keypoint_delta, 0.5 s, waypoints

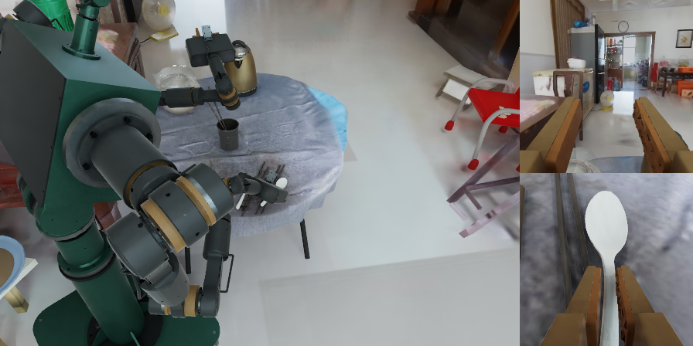R 48 897 865, 39 70 61, 84 1 -54, 8. L -191 515 1236, -31 -21 93, 95 0 32, 29. Camera 926, 0 69 73, 100 0 0

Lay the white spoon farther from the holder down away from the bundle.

R504468507508499497495499505
